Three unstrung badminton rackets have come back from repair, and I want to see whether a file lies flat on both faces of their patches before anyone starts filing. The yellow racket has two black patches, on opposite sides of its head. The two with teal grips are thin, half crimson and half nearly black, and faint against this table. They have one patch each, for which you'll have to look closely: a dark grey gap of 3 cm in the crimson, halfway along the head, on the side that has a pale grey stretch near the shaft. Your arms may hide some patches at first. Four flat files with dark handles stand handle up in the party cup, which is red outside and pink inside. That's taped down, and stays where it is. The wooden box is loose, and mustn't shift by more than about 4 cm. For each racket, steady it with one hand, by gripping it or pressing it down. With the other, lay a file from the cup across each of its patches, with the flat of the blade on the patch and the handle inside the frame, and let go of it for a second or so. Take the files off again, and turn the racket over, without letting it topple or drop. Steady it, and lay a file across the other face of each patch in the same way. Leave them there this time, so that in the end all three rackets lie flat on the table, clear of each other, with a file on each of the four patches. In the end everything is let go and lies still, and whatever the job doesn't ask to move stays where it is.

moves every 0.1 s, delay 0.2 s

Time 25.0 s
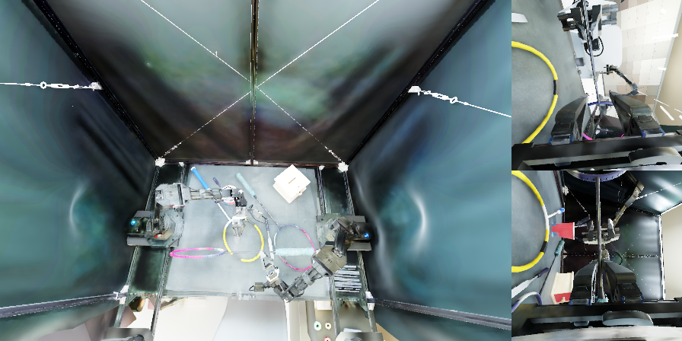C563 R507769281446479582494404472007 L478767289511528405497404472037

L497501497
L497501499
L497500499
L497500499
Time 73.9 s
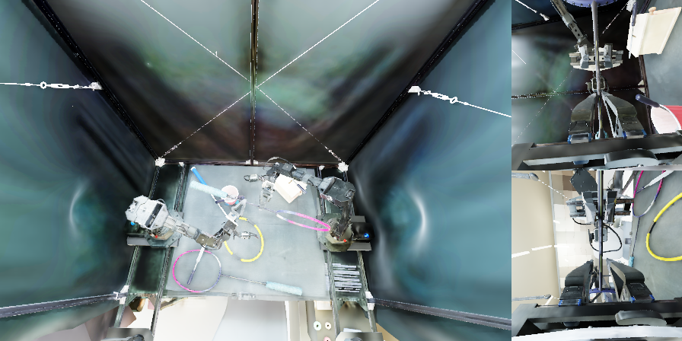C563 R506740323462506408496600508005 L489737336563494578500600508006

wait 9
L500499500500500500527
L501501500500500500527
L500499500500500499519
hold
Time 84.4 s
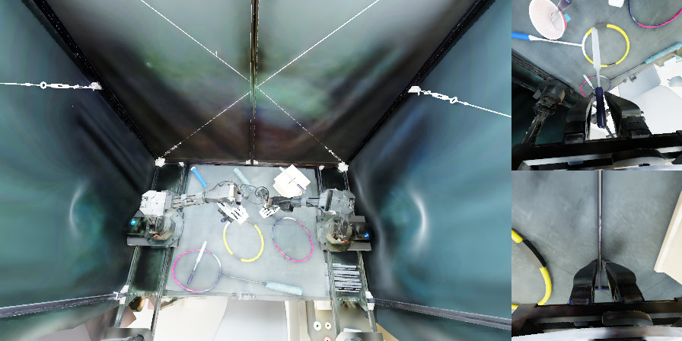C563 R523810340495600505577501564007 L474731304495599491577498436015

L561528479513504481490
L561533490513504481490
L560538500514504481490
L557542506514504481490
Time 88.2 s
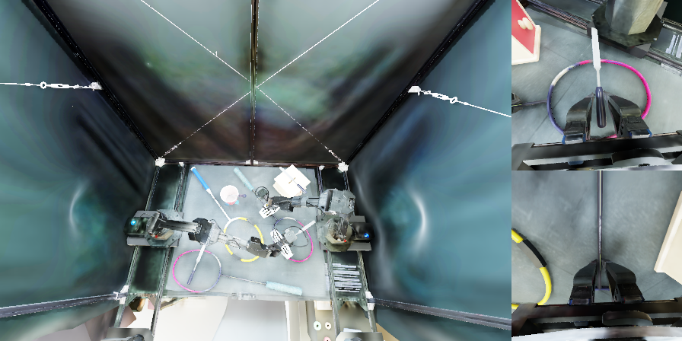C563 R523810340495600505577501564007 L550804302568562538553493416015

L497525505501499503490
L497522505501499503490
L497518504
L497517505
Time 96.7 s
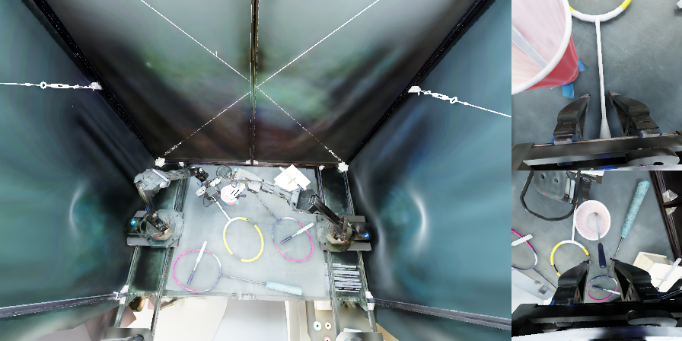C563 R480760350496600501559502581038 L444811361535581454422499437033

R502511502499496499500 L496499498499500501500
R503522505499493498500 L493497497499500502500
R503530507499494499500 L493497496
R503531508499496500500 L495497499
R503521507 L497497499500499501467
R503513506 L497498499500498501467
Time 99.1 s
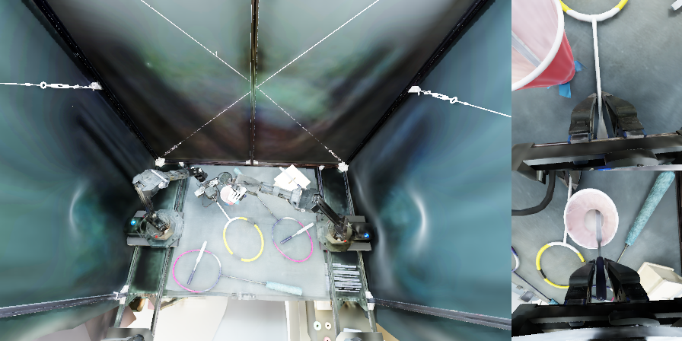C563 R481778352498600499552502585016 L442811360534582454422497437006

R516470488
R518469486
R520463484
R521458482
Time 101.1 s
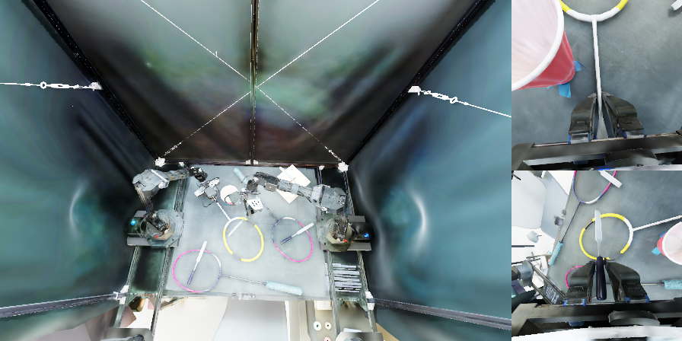C563 R492766317481577439443542571016 L442811360534582454422497437006

R496548460484491526490
R496553459487494527490
R497561457493497527490
R498567454499499526490
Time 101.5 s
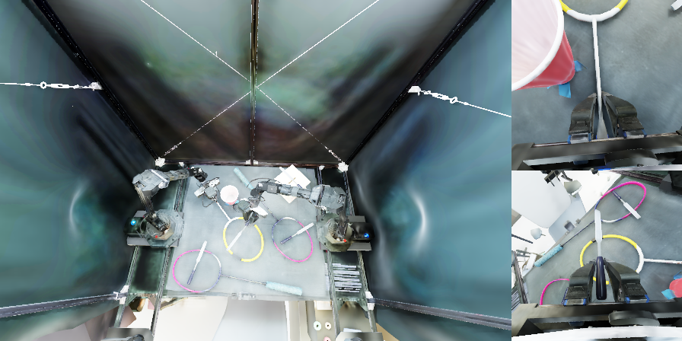C563 R490779307463558427420521557016 L442811360534582454422497437006

R501564461501501517490
R504560472501502507490
R506542485
R507527491498502496490
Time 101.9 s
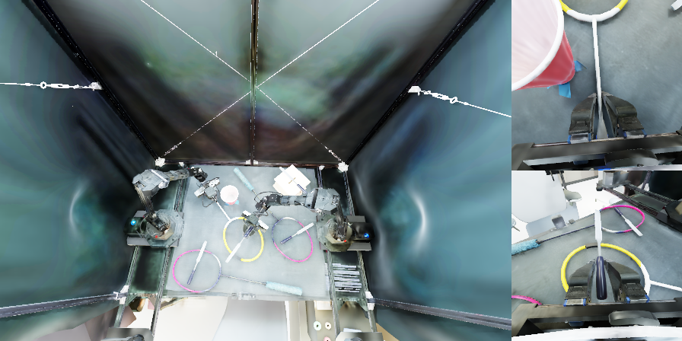C563 R488794298450550429417496556016 L442811360534582454422497437006

R508518491497501495490
R508517490497500495490
R508517490497500495490
R508516490497499495490
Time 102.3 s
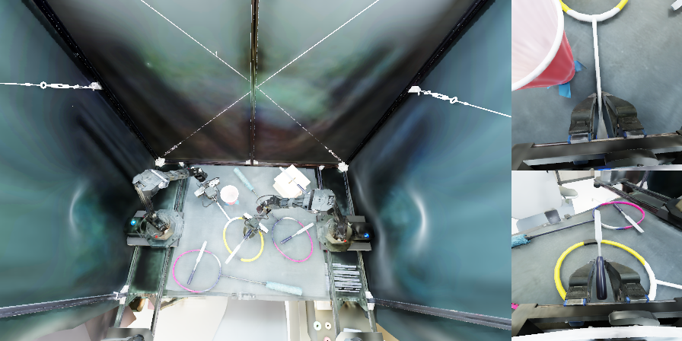C563 R488797298448550431419495558016 L442811360534582454422497437006

R507512491498499496490
R505507495
R503503497
hold
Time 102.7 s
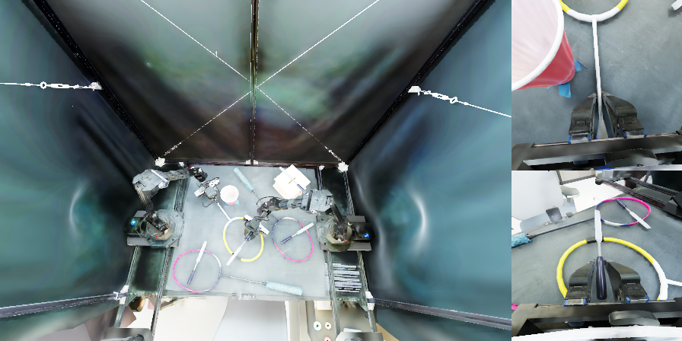C563 R490800296450551430418499557016 L442811360534582454422497437006

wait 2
R503507498502500499490
R504513498504501497490
R504515498503500497490
R502513499
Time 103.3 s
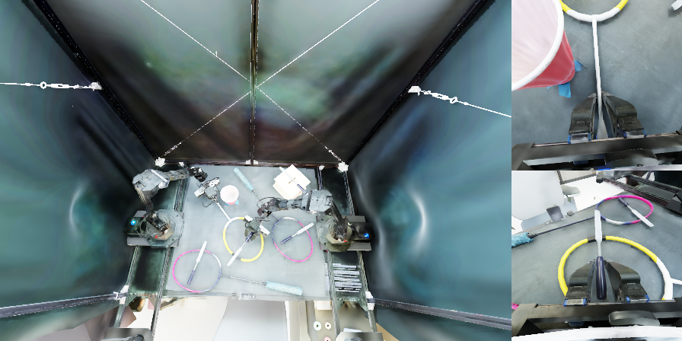C563 R491802295451552430418500558016 L442811360534582454422497437006

R501512501
R500511500
R499506501
R498502502
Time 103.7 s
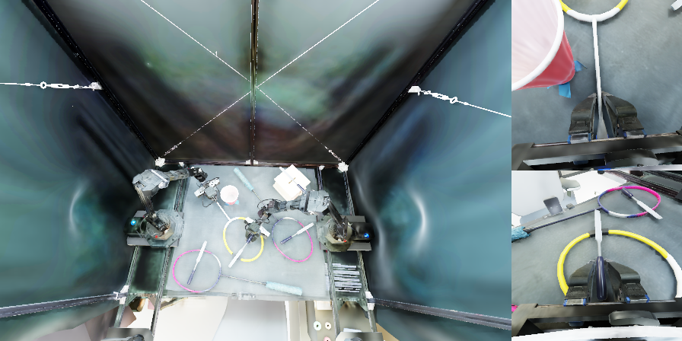C563 R492807294452554431418502557016 L442811360534582454422497437006

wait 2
R499501502
hold
R498500501501501501524
R499500501501500501524
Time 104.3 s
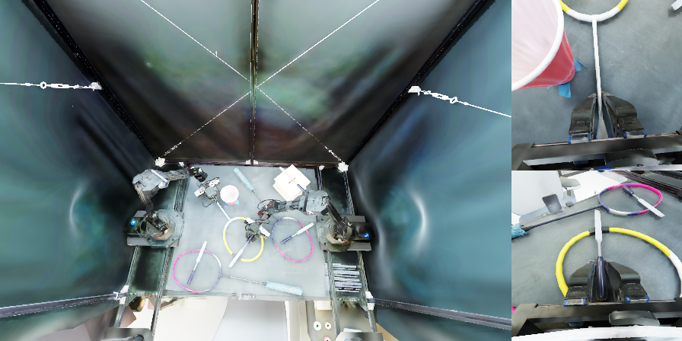C563 R492808294452554431418501557016 L442811360534582454422497437006

R499499501501500500518
hold
hold
hold
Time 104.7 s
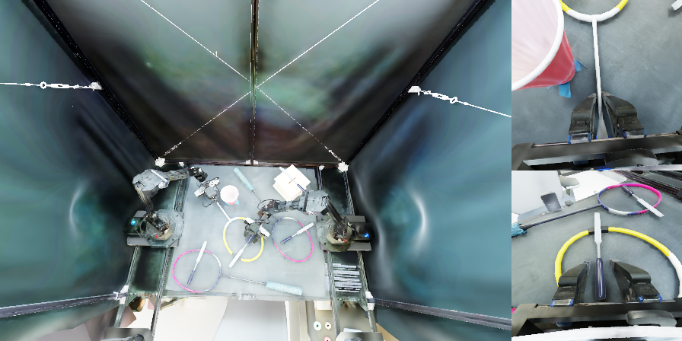C563 R492808295452555431418500557038 L442811360534582454422497437006

R499497500
R499498500
R499498500
hold
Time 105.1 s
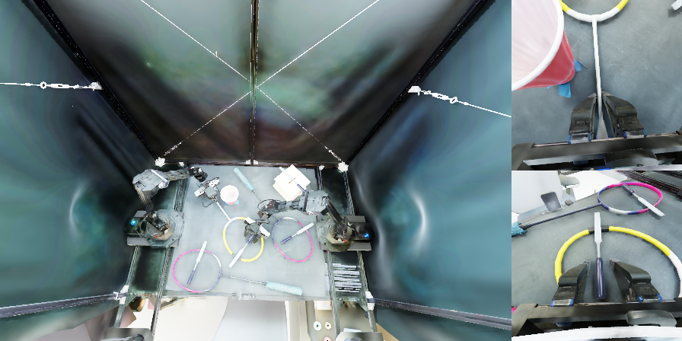C563 R492808295452555431418501557038 L442811360534582454422497437006

hold
hold
R499497500
R499498499
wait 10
R501484503500502500500
R502468506500503499500
R511458523500513493500
R519457540500522487500
R524460558501529483500
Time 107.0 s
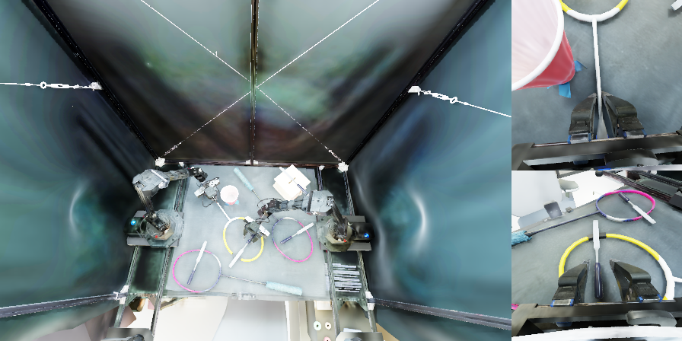C563 R492798296450556433421502561038 L442811360534582454422497437006

R527466566502531482500
R530470567502532482500
R531472567502531482500
R535475566502531481500
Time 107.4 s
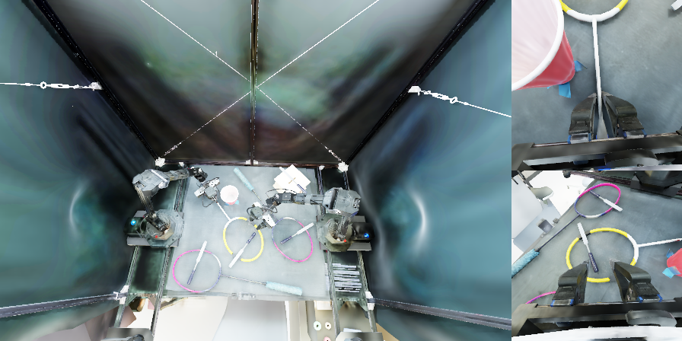C563 R499782316442567454451517586038 L442811360534582454422497437006

R537477567503531481500
R543478564503531482500
R548482562503531482500
R556488556503531481500
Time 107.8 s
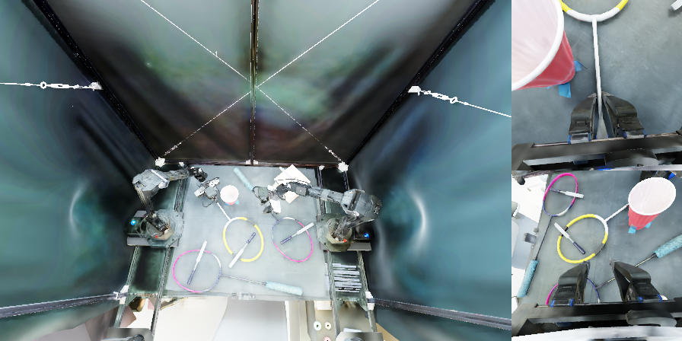C563 R512772337445580476492524597038 L442811360534582454422497437006

R561492551503531481500
R566498546503530481500
R569503542502530481500
R572509538501531480500
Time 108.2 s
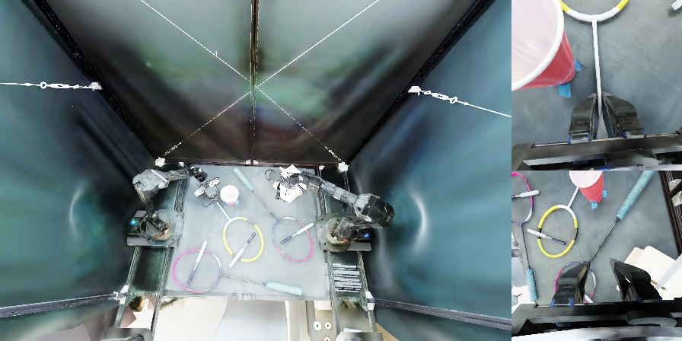C563 R532766354459591497534519592038 L442811360534582454422497437006

R574511535501531480500
R562516529500526483500
R550521524500521486500
R529519514499512491500
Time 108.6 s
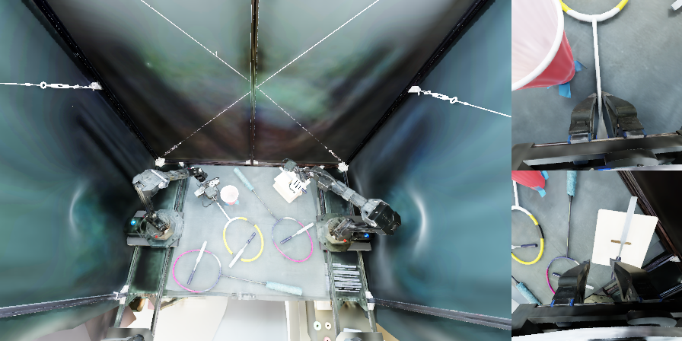C563 R557768367482598510570506571038 L442811360534582454422497437006

R515514507499506494500
R506511503498502497500
R504511501498501497500
R504511501498501497500
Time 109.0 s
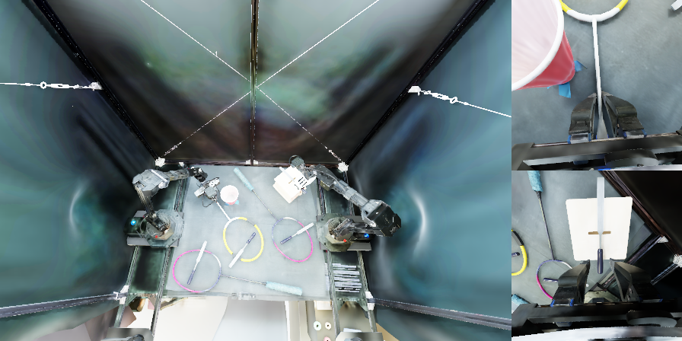C563 R562769369487598512575502566038 L442811360534582454422497437006

R504511501498501497500
R502508502
R501505502
R501503501
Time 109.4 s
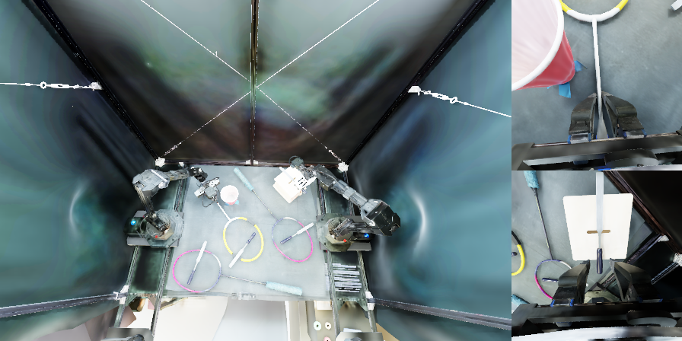C563 R563771369488599511575502566038 L442811360534582454422497437006

R501502501
hold
hold
hold
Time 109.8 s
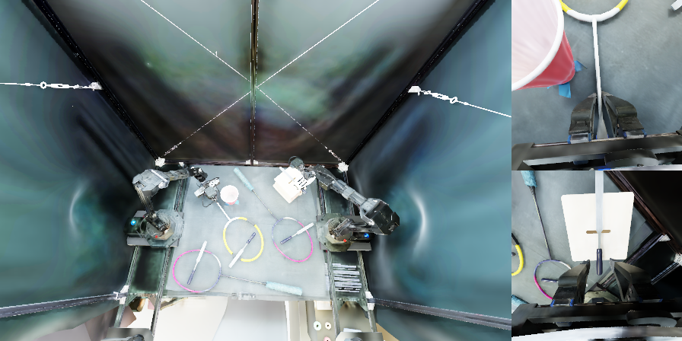C563 R563772369489599510576501565038 L442811360534582454422497437006

hold
R501511500500502500500
R503521500500504500500
R502522500500503501500
R501519500
R500515500
R500514499
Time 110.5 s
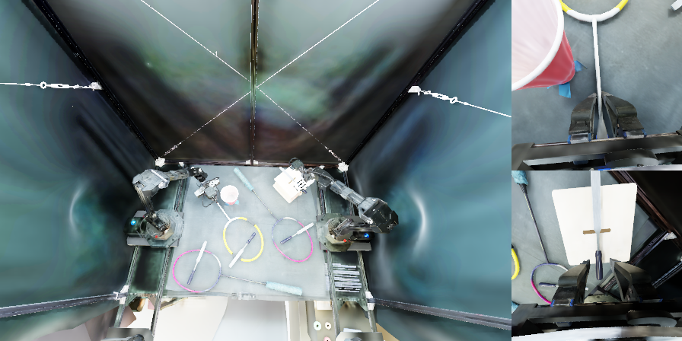C563 R564780370489599511578502563038 L442811360534582454422497437006

R500509499
R500504499
hold
hold
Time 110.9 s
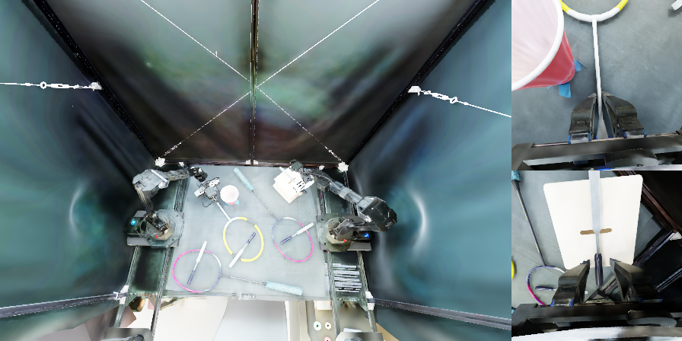C563 R564782370489599511578502563038 L442811360534582454422497437006

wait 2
R499500499500500500463
R499500499500500500463
R500500499499500500477
R500500499500500500484
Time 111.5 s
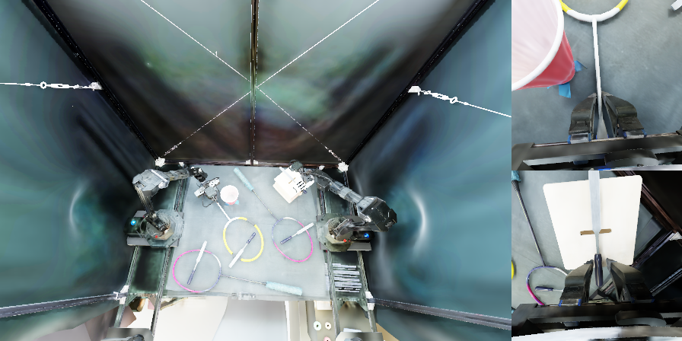C563 R564783370489599511578501562018 L442811360534582454422497437006

R500500499499500500484
R499500499500500499484
hold
hold
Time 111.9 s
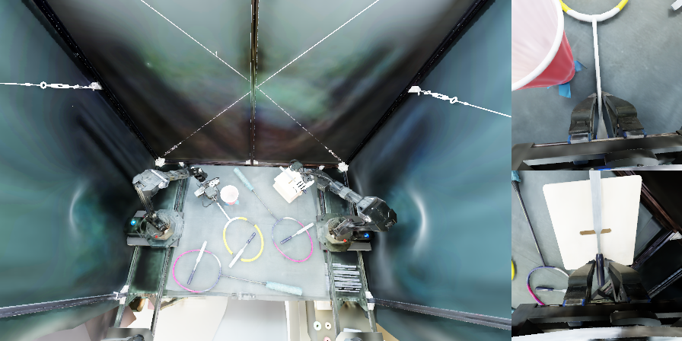C563 R564782370489599511578502562017 L442811360534582454422497437006

hold
hold
R496486497500500501490
R493471495501500502490
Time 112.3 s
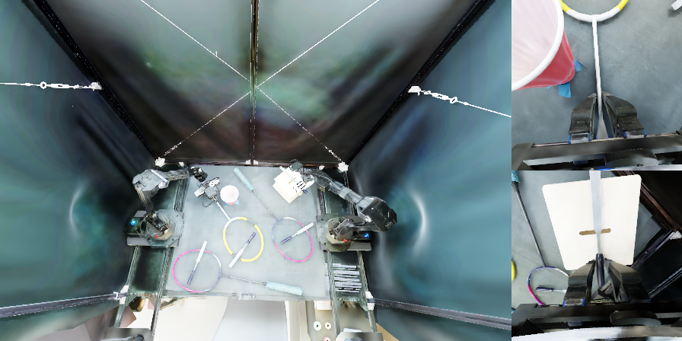C563 R564783370489599511579501562017 L442811360534582454422497437006

R472463483501505504490
R453461473501509506490
R440469461498511504490
R437476458497513503490
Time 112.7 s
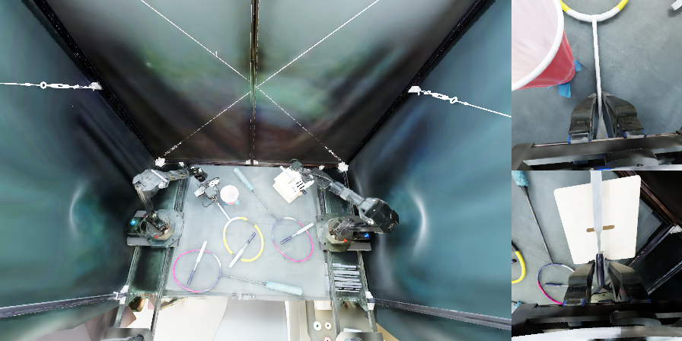C563 R557775364489599509583504555017 L442811360534582454422497437006

R438486457496516500490
R437491457496517498490
R437497457498519496490
R437501457499520496490
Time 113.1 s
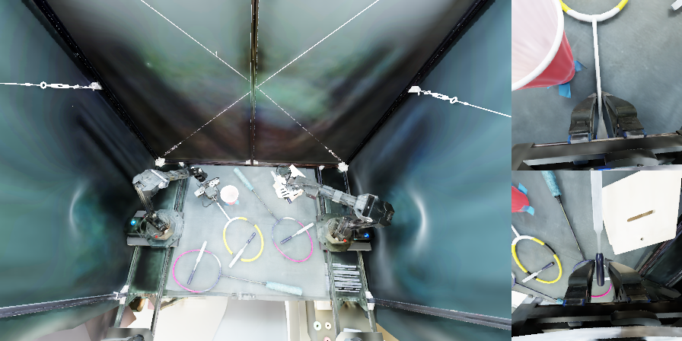C563 R536771348492600505593506536017 L442811360534582454422497437006

R438509458501522495490
R440515459502524495490
R441520461505527495490
R442523461507528496490
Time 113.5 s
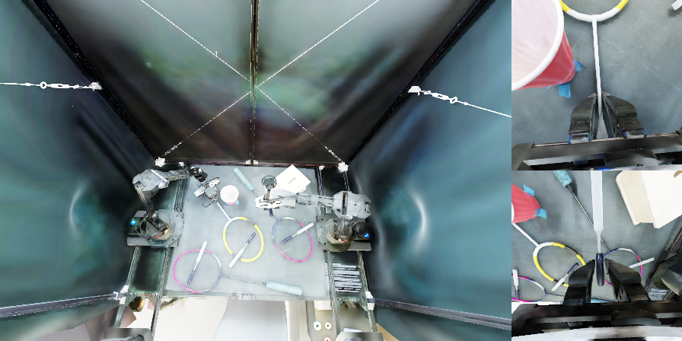C563 R515776333503600505600497506017 L442811360534582454422497437006

R444525462508529498490
R445527461509530500490
R446529464510531503490
R447530465511531505490
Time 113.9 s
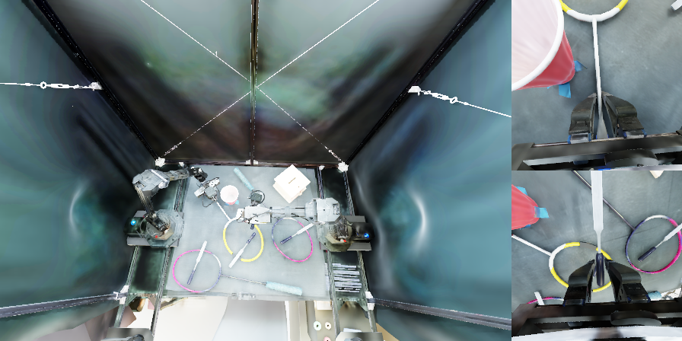C563 R496788319513599511594492466017 L442811360534582454422497437006

R461528474509523504490
R475527484507516502490
R486511495504508502490
R491497502502503502490
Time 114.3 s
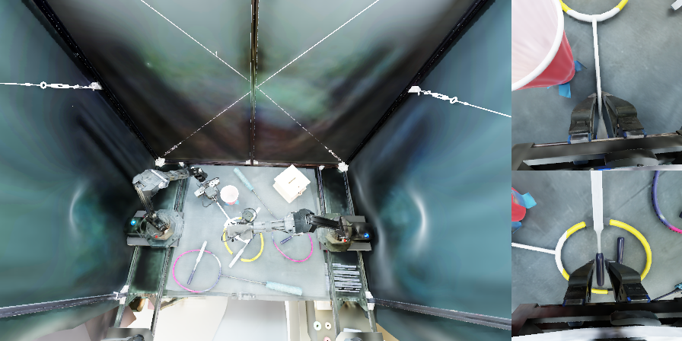C563 R484804308517597518579497438017 L442811360534582454422497437006

R493487503501501503490
R495486502501501503490
R495485502501500504490
R495486503500500503490
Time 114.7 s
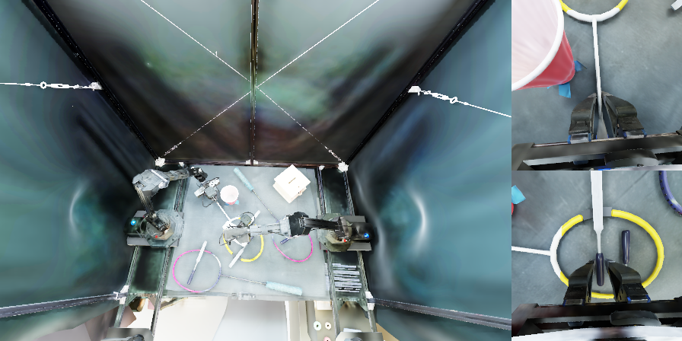C563 R483806308519596518577497436017 L442811360534582454422497437006

R495486501500500503490
R496487501500500503490
R497489502
R498491501
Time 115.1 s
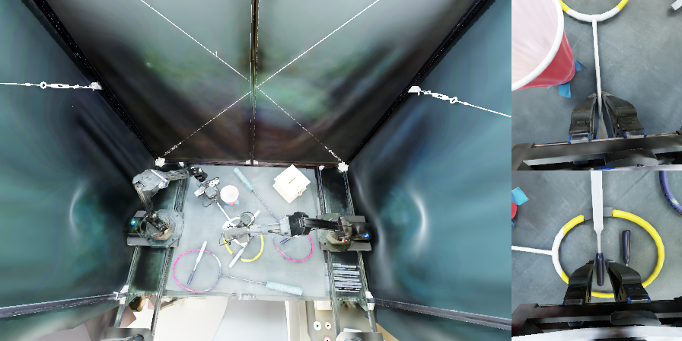C563 R482804308517597519577499436017 L442811360534582454422497437006

R499497501
R500498501
hold
hold
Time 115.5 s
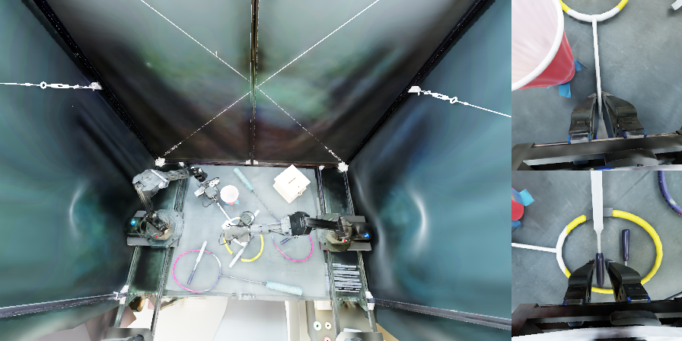C563 R481803308516597519577500436017 L442811360534582454422497437006

hold
R501508500
R501515499498500501490
R501516499
R501513500
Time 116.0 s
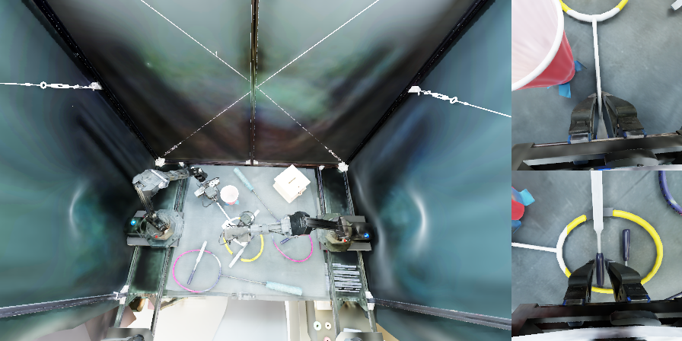C563 R481804308515597519577500436017 L442811360534582454422497437006

R501511501
R501513502
R501512501
R503509501
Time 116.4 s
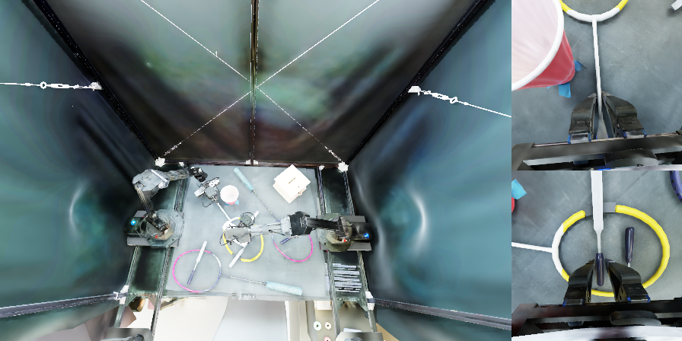C563 R481807308513598518578501437017 L442811360534582454422497437006

R503509502
R503509502
R503508502
R502508501
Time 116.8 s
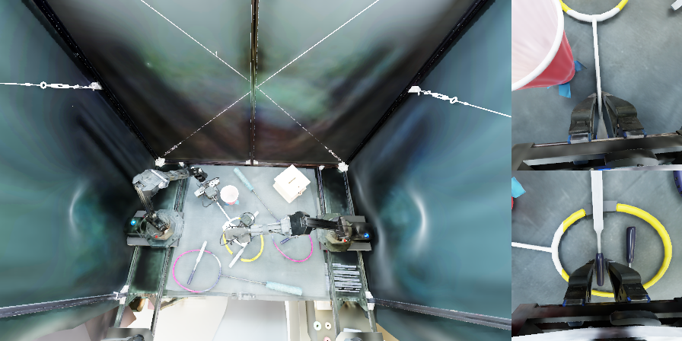C563 R481808308513598518577501437017 L442811360534582454422497437006

R502508502500502498522
R502507501500501498522
R501505500500500499517
R500502499
R499502499
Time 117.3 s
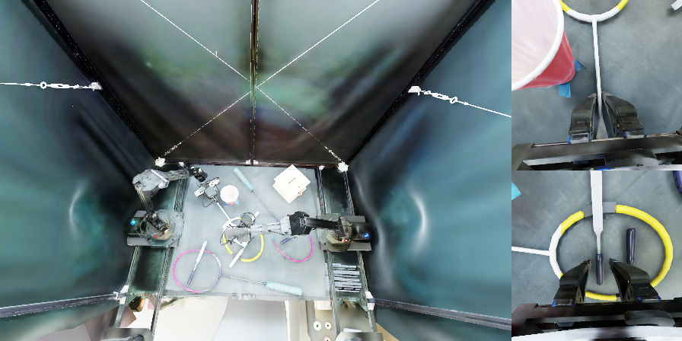C563 R482809308515597517577500436037 L442811360534582454422497437006

hold
hold
hold
hold
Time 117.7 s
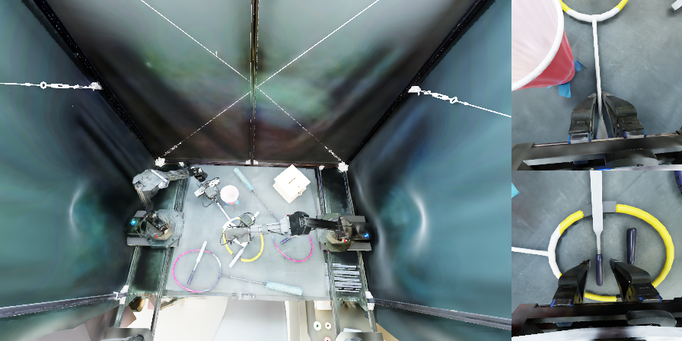C563 R482810308515597517577500436037 L442811360534582454422497437006

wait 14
R500500500500500500463
R500499500500500500463
R500499500500500500477
R500499500500500500484
